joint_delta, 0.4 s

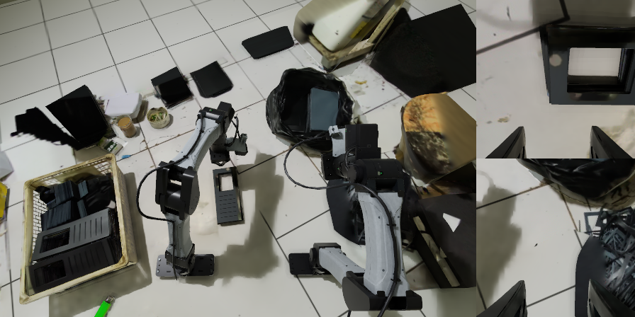R joints 0 66 88 -80 0 -7, 243 -230 313, 53 0 -85, 11 -99 6, 44. L joints -19 115 102 -78 0 63, 361 108 129, -1 1 -100, -99 -14 1, 45. Camera -85 28 963, 47 1 -88, -1 -100 -2

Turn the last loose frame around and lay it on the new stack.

done
